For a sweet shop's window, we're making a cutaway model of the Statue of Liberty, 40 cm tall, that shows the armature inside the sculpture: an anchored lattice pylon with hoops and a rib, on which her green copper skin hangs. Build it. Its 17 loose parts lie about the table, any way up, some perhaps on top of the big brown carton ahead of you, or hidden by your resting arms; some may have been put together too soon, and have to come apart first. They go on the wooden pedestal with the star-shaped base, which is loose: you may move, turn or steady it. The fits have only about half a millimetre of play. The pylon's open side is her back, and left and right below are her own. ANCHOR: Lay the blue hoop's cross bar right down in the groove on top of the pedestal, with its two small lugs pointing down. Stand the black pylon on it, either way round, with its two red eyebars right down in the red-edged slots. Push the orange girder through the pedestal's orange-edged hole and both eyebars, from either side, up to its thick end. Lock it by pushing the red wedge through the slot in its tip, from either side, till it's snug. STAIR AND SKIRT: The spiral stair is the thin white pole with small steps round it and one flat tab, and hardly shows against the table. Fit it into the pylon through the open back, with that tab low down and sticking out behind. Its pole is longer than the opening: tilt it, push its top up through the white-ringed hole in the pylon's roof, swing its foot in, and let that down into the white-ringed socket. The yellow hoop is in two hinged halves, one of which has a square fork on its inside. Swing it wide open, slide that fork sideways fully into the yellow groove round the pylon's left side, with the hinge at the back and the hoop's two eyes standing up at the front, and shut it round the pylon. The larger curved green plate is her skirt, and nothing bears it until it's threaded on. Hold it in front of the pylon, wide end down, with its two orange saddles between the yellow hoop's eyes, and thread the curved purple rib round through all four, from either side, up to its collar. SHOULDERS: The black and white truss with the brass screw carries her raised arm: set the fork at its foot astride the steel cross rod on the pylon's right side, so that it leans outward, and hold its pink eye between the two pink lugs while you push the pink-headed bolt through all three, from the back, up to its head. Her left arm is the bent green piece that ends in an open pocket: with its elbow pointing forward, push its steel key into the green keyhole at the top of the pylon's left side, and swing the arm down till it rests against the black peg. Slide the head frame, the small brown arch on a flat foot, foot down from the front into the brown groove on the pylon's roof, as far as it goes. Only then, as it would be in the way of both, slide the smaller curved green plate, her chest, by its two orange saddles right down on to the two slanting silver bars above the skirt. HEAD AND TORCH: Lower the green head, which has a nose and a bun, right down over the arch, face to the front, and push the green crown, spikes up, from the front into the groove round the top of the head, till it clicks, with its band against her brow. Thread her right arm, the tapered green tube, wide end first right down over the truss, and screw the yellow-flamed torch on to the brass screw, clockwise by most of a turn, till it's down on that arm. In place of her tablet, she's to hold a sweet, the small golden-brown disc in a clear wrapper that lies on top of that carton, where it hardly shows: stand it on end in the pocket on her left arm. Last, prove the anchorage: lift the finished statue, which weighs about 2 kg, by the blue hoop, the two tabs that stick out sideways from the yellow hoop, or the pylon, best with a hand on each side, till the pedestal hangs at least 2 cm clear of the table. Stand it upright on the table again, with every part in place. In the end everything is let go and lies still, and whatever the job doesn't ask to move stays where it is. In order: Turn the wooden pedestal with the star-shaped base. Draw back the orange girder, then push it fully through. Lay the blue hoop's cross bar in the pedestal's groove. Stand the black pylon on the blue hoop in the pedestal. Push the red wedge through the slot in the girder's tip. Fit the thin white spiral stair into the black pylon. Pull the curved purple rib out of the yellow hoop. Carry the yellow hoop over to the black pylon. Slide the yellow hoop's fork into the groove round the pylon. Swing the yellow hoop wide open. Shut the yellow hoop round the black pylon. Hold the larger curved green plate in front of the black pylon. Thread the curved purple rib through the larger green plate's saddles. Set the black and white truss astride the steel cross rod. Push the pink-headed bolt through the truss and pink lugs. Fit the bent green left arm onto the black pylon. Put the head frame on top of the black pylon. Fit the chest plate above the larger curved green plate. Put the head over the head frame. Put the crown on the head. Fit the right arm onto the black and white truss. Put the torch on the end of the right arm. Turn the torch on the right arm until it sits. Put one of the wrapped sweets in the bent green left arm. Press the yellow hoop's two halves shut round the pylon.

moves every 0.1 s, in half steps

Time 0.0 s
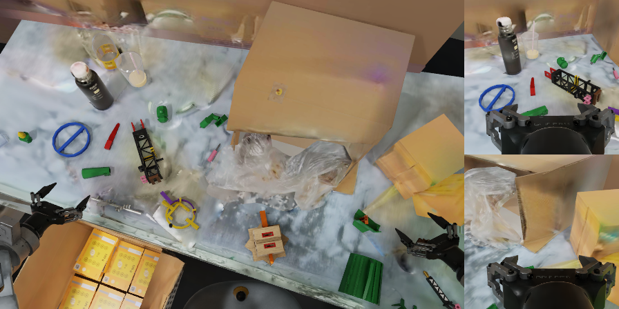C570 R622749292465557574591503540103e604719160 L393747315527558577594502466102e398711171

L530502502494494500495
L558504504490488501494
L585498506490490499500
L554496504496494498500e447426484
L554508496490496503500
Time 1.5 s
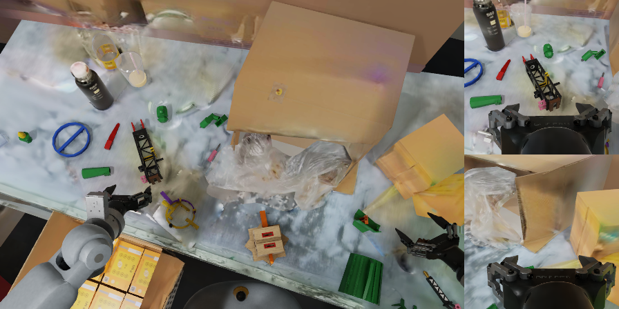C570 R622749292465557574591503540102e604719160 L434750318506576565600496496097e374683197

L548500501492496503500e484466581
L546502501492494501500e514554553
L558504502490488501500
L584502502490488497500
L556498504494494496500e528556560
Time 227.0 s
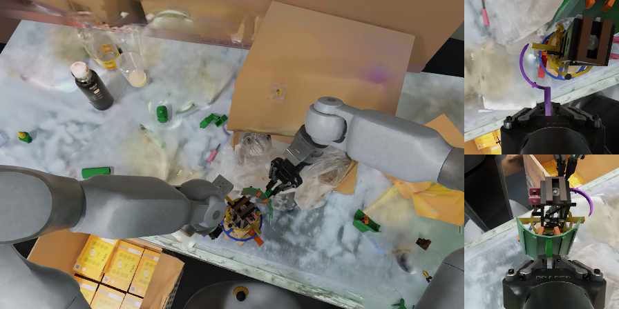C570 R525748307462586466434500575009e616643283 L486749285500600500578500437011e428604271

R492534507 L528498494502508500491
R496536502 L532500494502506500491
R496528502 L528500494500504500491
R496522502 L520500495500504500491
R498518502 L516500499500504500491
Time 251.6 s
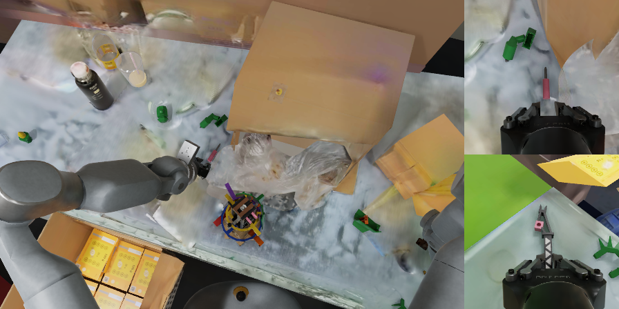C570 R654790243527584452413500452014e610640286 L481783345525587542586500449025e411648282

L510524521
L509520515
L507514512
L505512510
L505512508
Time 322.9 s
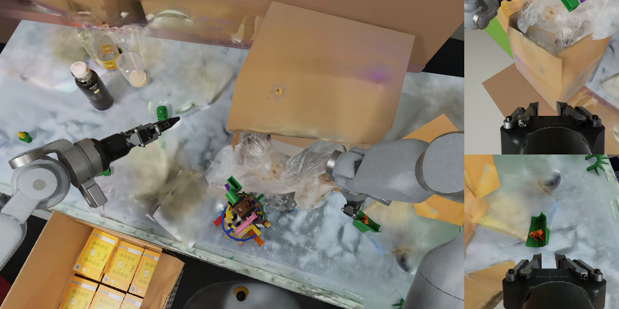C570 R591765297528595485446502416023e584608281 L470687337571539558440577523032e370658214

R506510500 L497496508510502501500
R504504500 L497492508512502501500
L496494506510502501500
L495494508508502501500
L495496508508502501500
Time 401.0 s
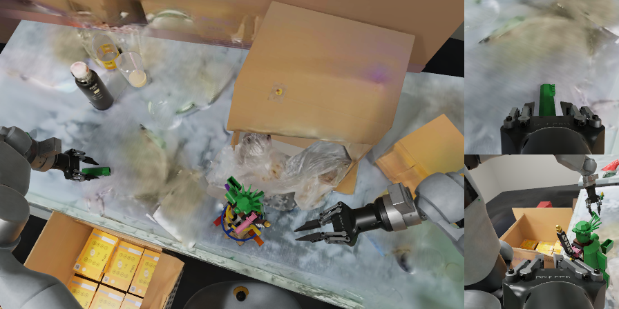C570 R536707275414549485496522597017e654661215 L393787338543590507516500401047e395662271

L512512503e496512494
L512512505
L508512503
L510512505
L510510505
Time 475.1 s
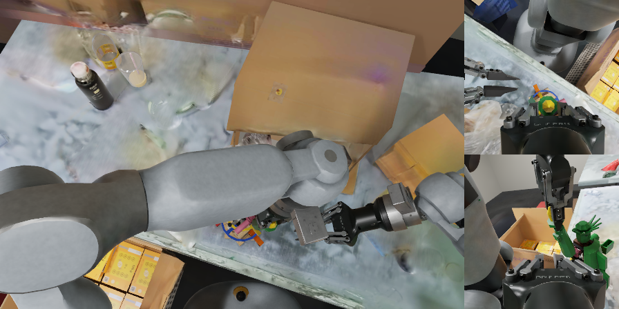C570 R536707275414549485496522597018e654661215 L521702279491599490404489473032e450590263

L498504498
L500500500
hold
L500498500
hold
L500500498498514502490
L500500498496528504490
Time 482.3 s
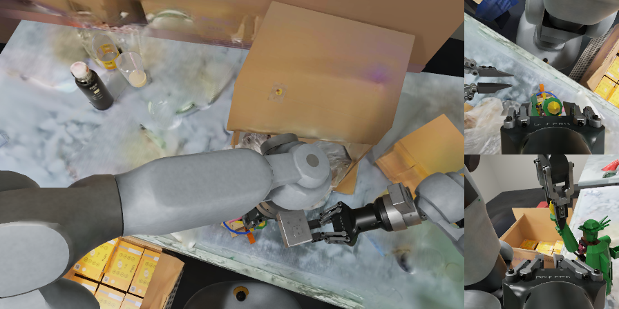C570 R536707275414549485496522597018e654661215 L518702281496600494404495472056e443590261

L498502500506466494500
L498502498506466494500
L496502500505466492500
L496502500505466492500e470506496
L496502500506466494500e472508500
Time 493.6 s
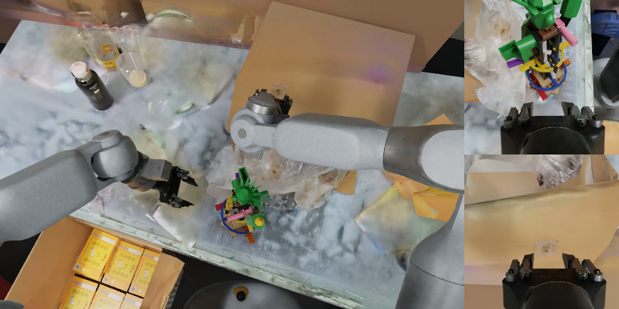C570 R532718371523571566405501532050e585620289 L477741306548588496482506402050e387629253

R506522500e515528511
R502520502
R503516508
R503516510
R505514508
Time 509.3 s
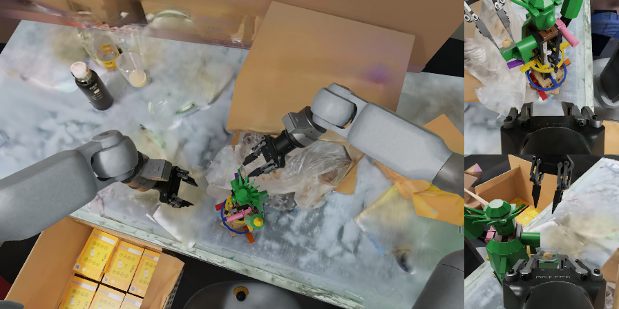C570 R509735320435571473465503594031e620657282 L477741306548588496482506402050e387629253

R496498498
R496498498
R496498498
R496498498
R496498498
R496498498
R496502498
R496508498
R496506498
R498508498
R498510496
R498512496
R500500500
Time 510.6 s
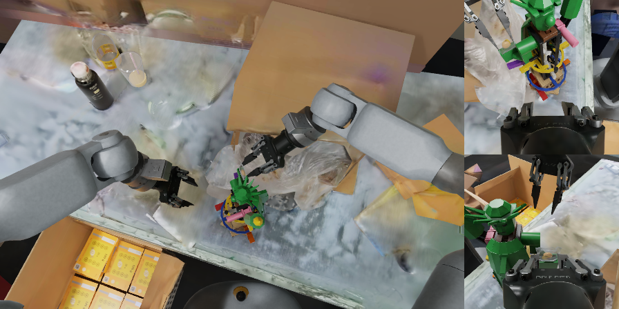C570 R509735320434570473465503594031e620657282 L477741306548588496482506402050e387629253

hold
hold
hold
R498500496
R498496494500498498490
R498496494
R498498494
R498500496
R498500496
R498500496
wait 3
R500502496
R500508496
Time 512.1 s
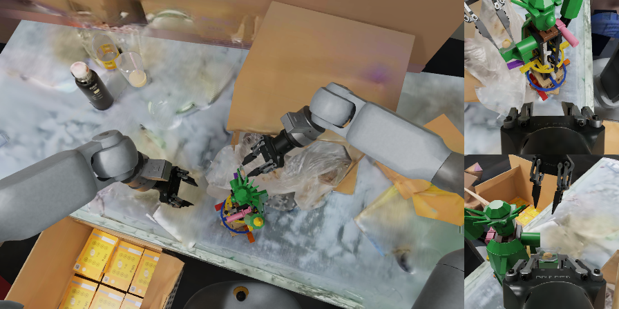C570 R509735320435571473464503593031e620656282 L477741306548588496482506402050e387629253

R500510496
R500512496
R500512496
R500500500
hold
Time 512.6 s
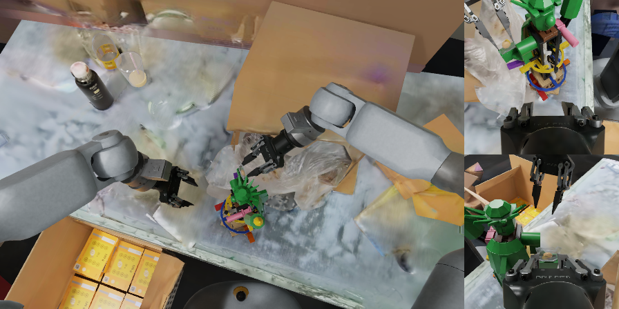C570 R508735320435571473464503593031e620657282 L477741306548588496482506402050e387629253

hold
hold
hold
R498498500
R496496500502498500490
R496498500
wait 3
R498502500
R498506500
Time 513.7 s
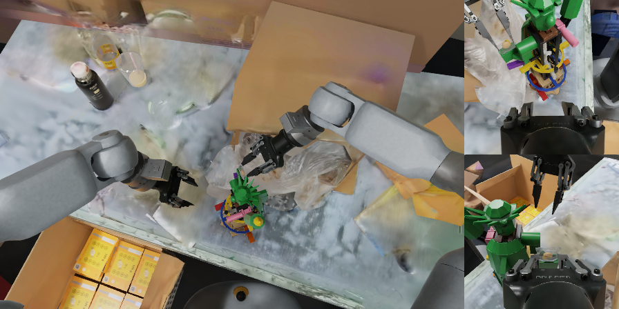C570 R508735320436571473463503593031e619656282 L477741306548588496482506402050e387629253

R498510500
R498512500
R498512500
R500500500
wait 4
R500498498
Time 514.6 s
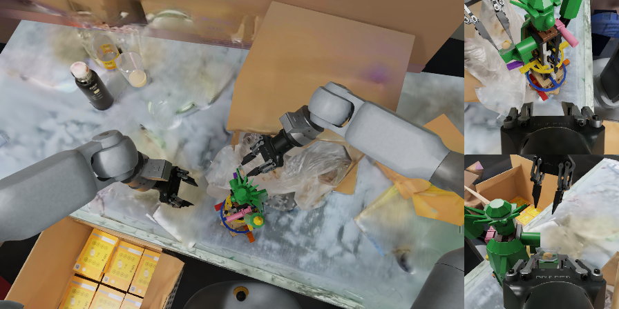C570 R508735321435571473463502593031e619656283 L477741306548588496482506402050e387629253

R502496496498498500490
R502496498
hold
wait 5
R500504500
R500508500
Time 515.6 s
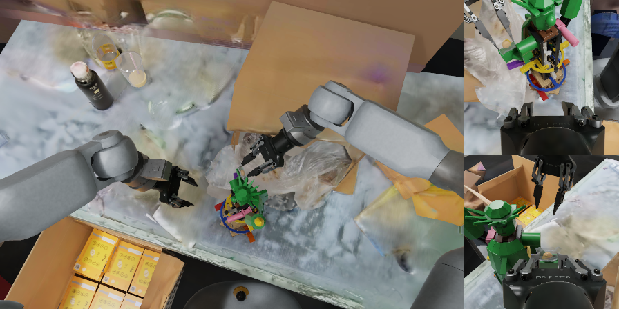C570 R508735320435571471462503593031e619656283 L477741306548588496482506402050e387629253

R500512500
R502512498
R502512498
R500500500
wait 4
R496500500
R492496501
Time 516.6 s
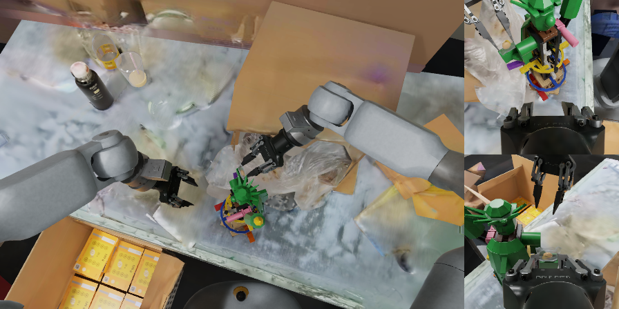C570 R508735320436571471462503593031e619657283 L477741306548588496482506402050e387629253

R494496500
R496498500
R496498500
R496498500
R496498500
R496498500
R496498500
R496498500
R496502500
R496506500
R496508500
R498508500
R500500500
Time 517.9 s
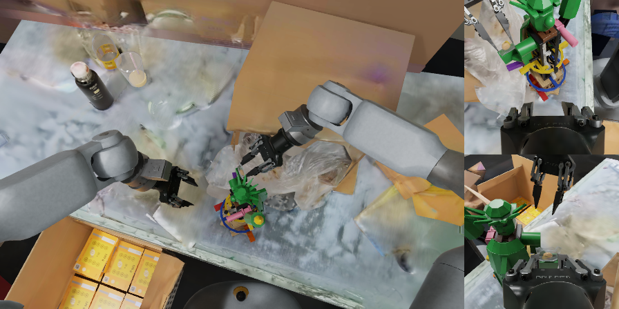C570 R508735321436571471462503592031e618657283 L477741306548588496482506402050e387629253

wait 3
R498498502
R498496504500498500490
R498496504
R498498504
R498498504
R498498504
hold
hold
R502500502
R504500500
hold
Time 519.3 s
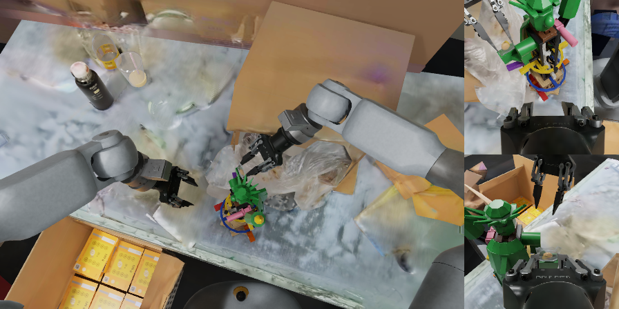C570 R508735321436571470461503592031e617657284 L477741306548588496482506402050e387629253

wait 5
R500504500
R500506500
R502506500
R502508500
R502510500
R502510500
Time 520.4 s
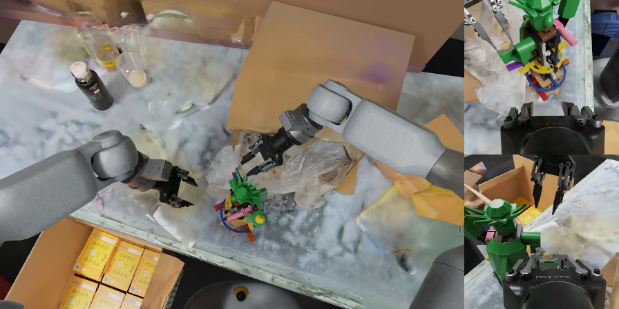C570 R508736321436571471461503592031e618657284 L477741306548588496482506402050e387629253

R500500500
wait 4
R500502500500500500514
R500502500500500500511
R500502500500500500508
hold
hold
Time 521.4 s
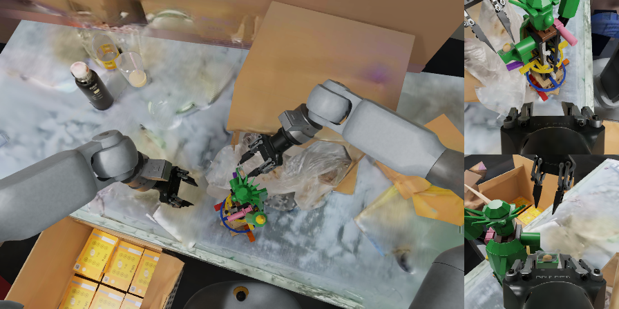C570 R508736321436571471461503592040e618657283 L477741306548588496482506402050e387629252

hold
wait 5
R521478507502500502500 L504504502510504493474
R539456513504500502500 L506506504519508489474
R545444519506500502500 L506510498517508487482
R530446500517496511500 L508510497521512484495
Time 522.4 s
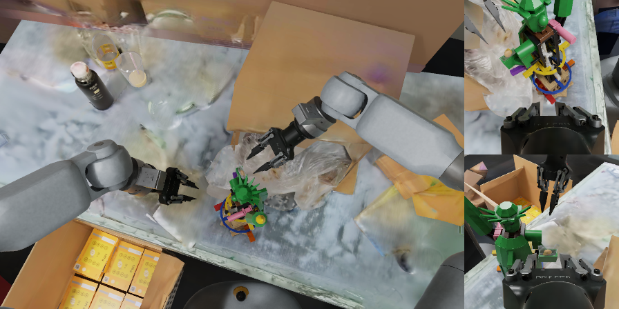C570 R514728323434570473461498592040e623654279 L479741308555584504477520405026e383633248

R521450480527496518500 L508512501527514482500
R516458465531496518484 L510512497527512480500
R511460459531494518484 L510512497527512480500
R509468457531492520488e557522430 L510512499529514482500
R509474461531494520500e553528428 L508514499529514482500
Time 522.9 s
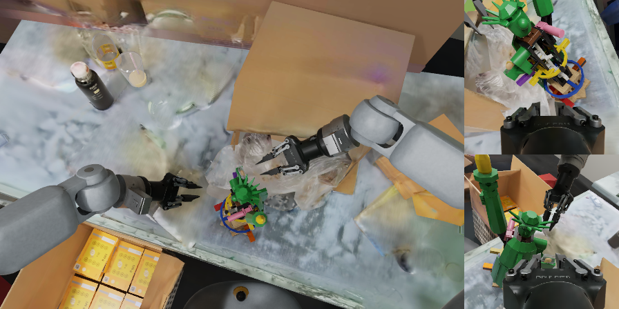C570 R518719317424564490460465585025e638655262 L481744310569570518471550418025e377642239

R509484459529494520500 L508512499527512480500
R509492457529494518500 L506514502527512480500
R511502459529494518500 L504514504527512482500
R511506459529494520500 L504514504527512482500
R511514459527494518500 L505512508529512482500
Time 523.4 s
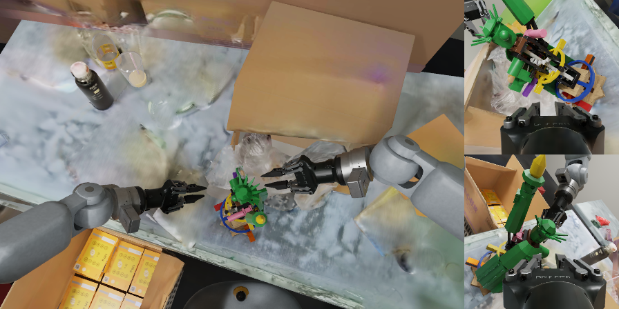C570 R521718309414550503465436568024e648660245 L484746310583550524473574439025e375650238

R511520457527494518500 L503514508529512482500
R509526459529496518500 L505514508527512482500
R511532459527496518500 L503514508527512482500
R511536457527494520500 L503514508529514482500
R513544461527494518500 L503516510529512482500
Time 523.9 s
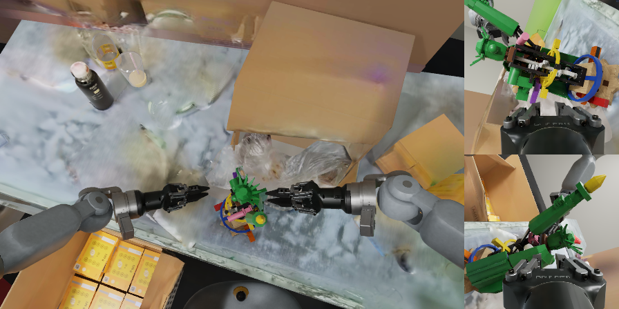C570 R523724300406532510475413543024e652665233 L486748311593527523482592465025e378657247

R513552463525496518500 L503516510529512482500
R514558465525496518500 L501518510529512484500e534536560
R514568465525496518500 L503518512527512484500e538536559
R512572469525498516500e493542511 L505518510527512486500
R511552479513498509500e494534506 L501516508517506491500
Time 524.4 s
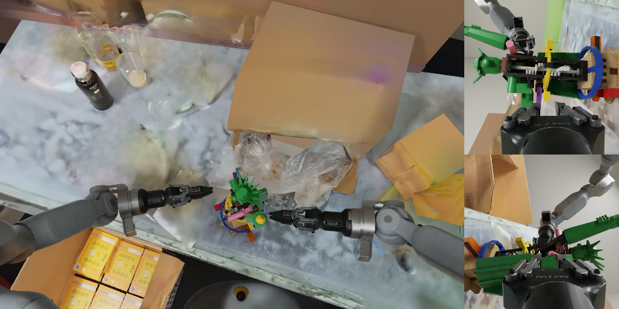C570 R526738291402514512489403520024e651671232 L488751313598507517494599490025e386667260

R507548483513498509500 L519510513512504493500
R505548486521498513500 L537506511512506493500
R505556480515498509500 L543504509512506493500
R505538490508500505500 L523504506508502495500
R492524497506500504500 L506504502
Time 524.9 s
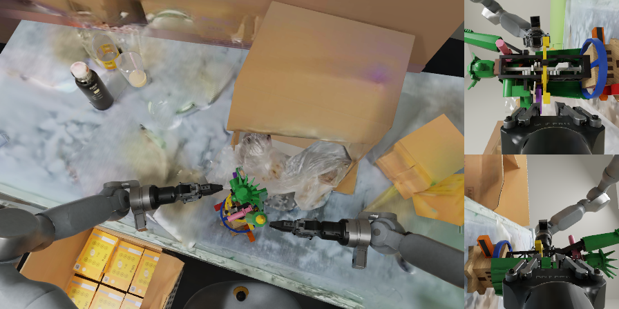C570 R527748288401504512497400507024e648679237 L495752315599501513499600499025e392673265

R484520497506500504500
R482516495506498504500
R486516495
R488512497504500502500
R490510497
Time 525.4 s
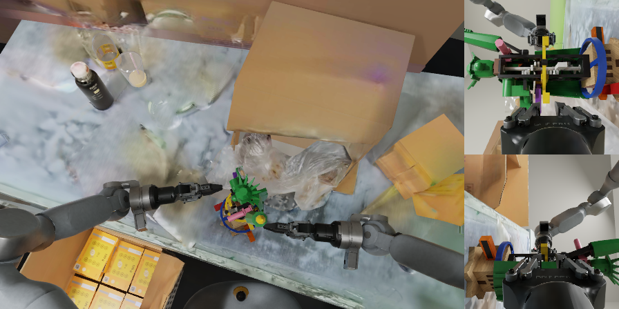C570 R523751287401501511499400502024e646683240 L495752315599501514500600499025e392673265

R492510497502500502500
R492508499
R492508499504500502500
R492508499
R496506498
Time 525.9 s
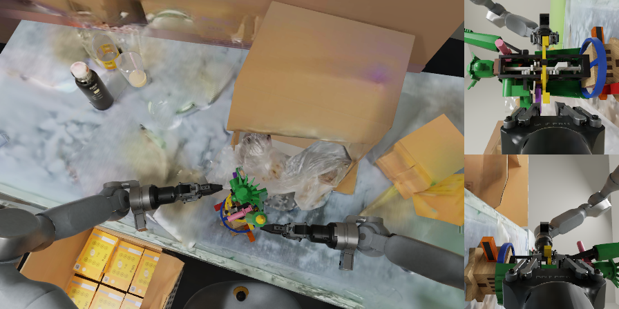C570 R521752286401499511501400500024e645686241 L495752315599501514500600499025e392674265

hold
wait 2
R486500503 L514500503
R474500504500498498500 L524498504
R472496504 L526498504
R480492505 L518498503500500500500
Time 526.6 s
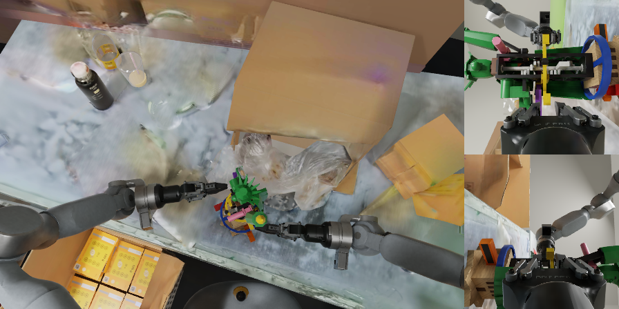C570 R517753286401500510500400500024e644687243 L499752315599501513500600499025e393674267

R482494505 L516500501
R484494505 L514500501
R486494505 L514500501
R486496505 L512500501
R486496505 L512500501
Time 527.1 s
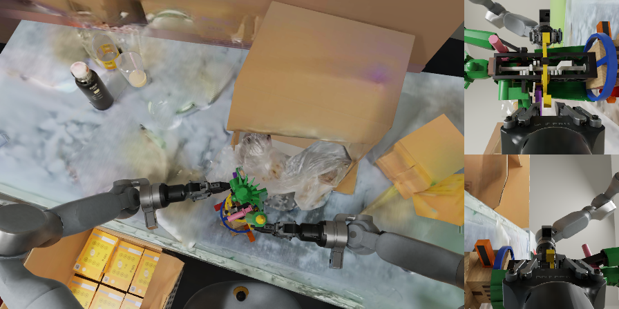C570 R514753287400500510500400500024e643688244 L502752316599501513499600500025e394674268

R486494503 L512500501
R490496503 L508500501
R494496502502500502476 L504500500500498500475
R498496502502500500476 L502502500500498502475
R498498502500500500486 L500500498500500500485
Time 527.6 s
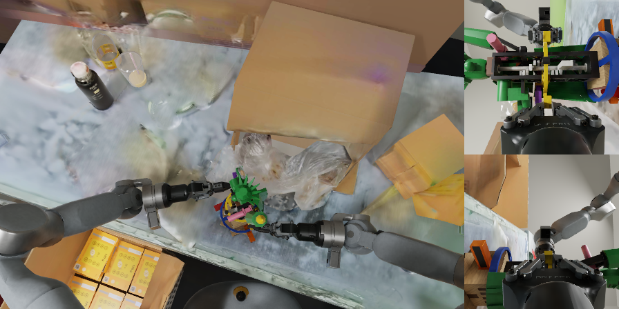C570 R512752287400500510500400500014e642689245 L504752316599501514499600500014e394674268

R498500502500500500487 L500502498500500500488
R500500502500500500487 L500502498500500500488
R500500502500500500487 L500500498498500500488
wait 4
R498498504 L502498496
R498494506 L504494494
R498488506 L504488496
R498482506 L504482496
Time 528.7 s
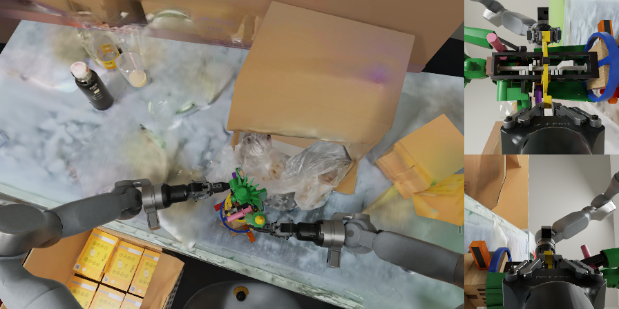C570 R512752287400500509500400500014e643688245 L503752316599502515498600499014e393673267

R498472506 L504470496
R498462506 L504460498
R499454510 L506452500
R499450512 L506448502
R499454510 L506452502
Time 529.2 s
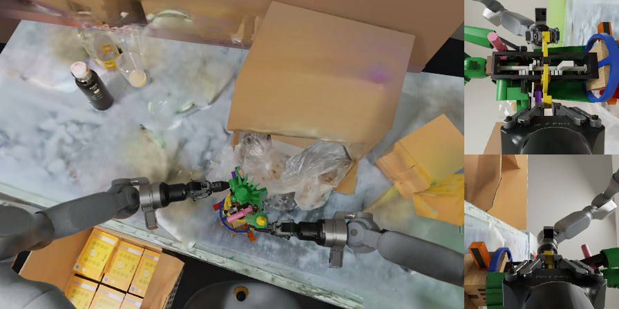C570 R512747286400502509498400501014e644685243 L503747315599504514497600499014e391670265

R499458510 L506456500
R499470510 L506468500
R499476510 L506476502
R501480510 L506478502
R501480510 L506478502
R499482512 L506480502
R499482512 L506480502
R499482512 L506480502
R499482512 L506480502
R499482512 L506480502
R499482510 L506480502
R499484510 L506482502
R499484510 L506482502
R499484508 L506482500
R499484508 L506482500
R499484510 L506482500
R499484508 L506482500
R499484508 L506482500
R499484508 L506482500
R499496508 L506494500
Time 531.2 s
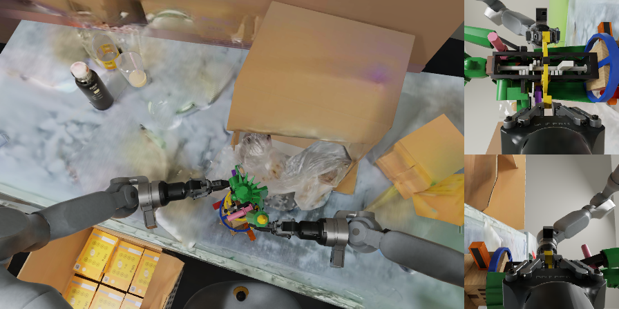C570 R512744287400501509499400501014e645684243 L503744316599503515497600499014e390668265

R499508508 L506508500
R499520508 L506520500
R500520506 L506518500
R499510508 L506508500
R499506508 L504506498
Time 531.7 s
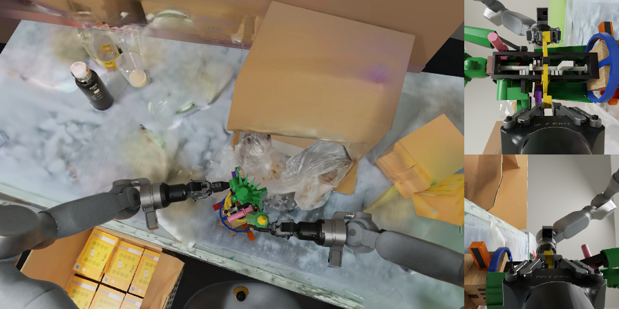C570 R512749287400501509499400501014e643687244 L503749316599503515498600499014e392671266

R498506506 L506504498
R500502506 L506502498
R500500506 L506500498
R500500506 L506500500
R498500506 L506500498
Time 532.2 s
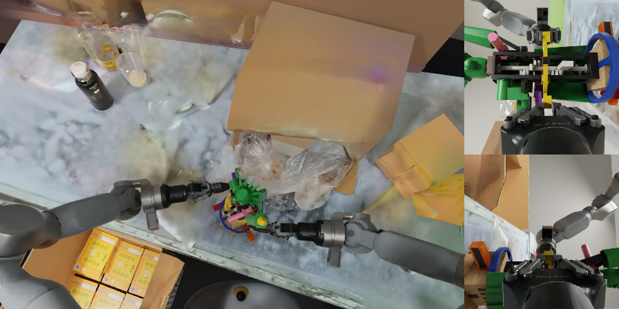C570 R512752287400501509499400501014e643688245 L503752316599502515498600499014e393673267

R498500506 L506500498
R498500506 L506502498
R500504504 L506504496
R500502504 L506502496
L506502496
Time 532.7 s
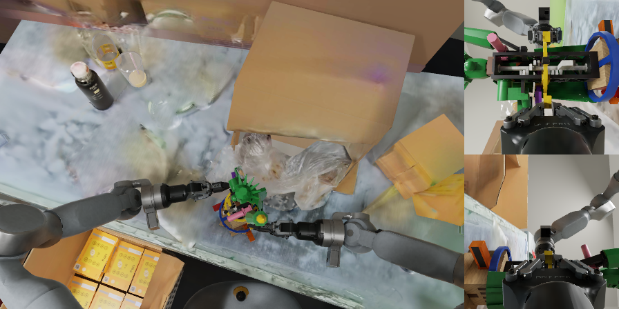C570 R512752287400500509500400500014e642689246 L503752316599501515499600499014e394674268

L506502496
L506502494
L506502494
L506502496
L506502496
L506502494
R500502502502502498514 L506502494500502500514
R500502502502502498511 L506502494500502500512
R500500502500500500508 L506502496500502500509
R500502496 L502506500
R500504496 L500504500
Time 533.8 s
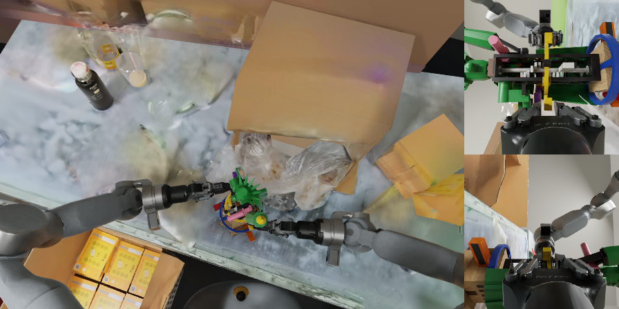C570 R512752288401500510500400500023e642688245 L504751315599500514500600499023e394674268

R500504496 L500504500
R500504496 L500504500
R500502496 L500504500
R500502496 L500504500
R500502496 L500504500
L500504500
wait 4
R530500496 L470500498
R556500494 L441500494
R564506497 L432502497
R538504501 L458506497
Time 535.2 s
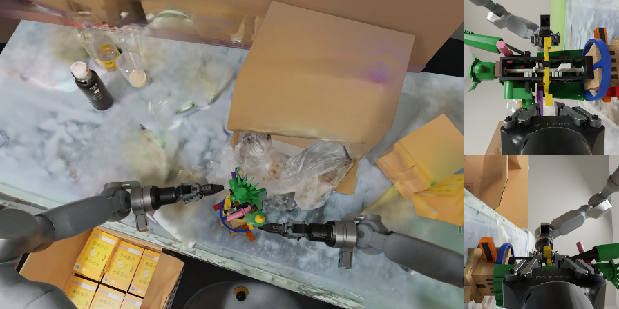C570 R521752287400500510500400500023e645686242 L495751314599500514500600500024e391673265

R530502502 L466504498
R532498498 L464502497
R534502500 L460504499
R526502502 L468504498
R522500502 L474504500
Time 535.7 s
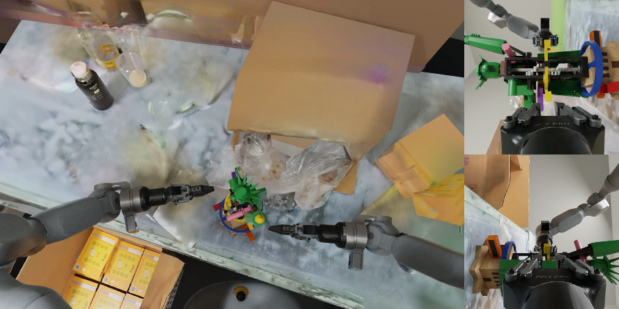C570 R527752286400500510500400500023e646683239 L489751313599500514500600500024e389672262

R518500503 L478504500
R516500501 L480502499
R514500501 L482502499500498502500
R512500501 L482504499e489502483
R512500503 L484504497e489504483
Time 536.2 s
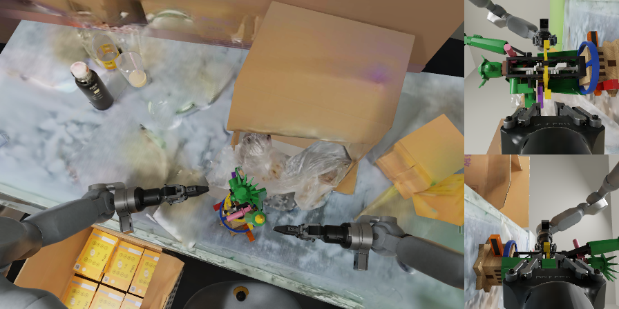C570 R531752285400500510500400500023e647682238 L485751313599500514500600500024e387672261

R512500503 L486504499
R508502503 L490504499
R504500502 L492504499
L494502498
L494502498
L494502500
L496502500
L496502500
L496502500
L496502500
L496502500
L496502500
L496502500
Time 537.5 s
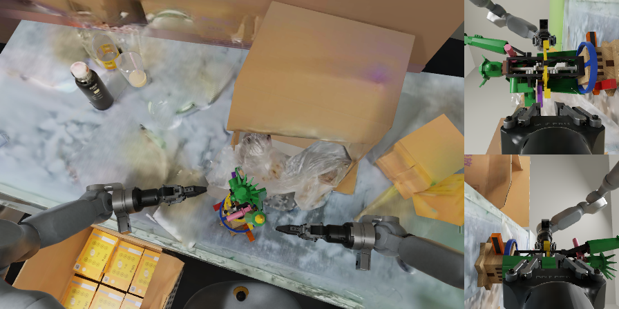C570 R532752286400500510500400500023e647682238 L484751313599501514499600500024e387672259

hold
hold
hold
hold
hold
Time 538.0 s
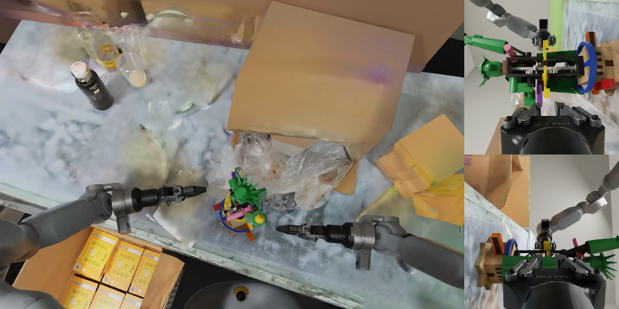C570 R532752286400500510500400500023e647682238 L484751313599501514499600500024e387672259

hold
hold
hold
hold
hold
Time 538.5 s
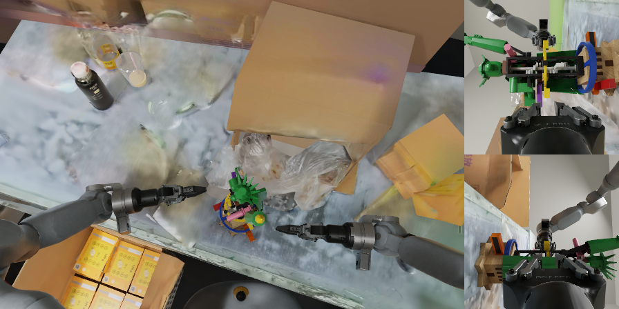C570 R532752286400500510500400500023e647682238 L484751313599501514499600500024e387672259

hold
hold
hold
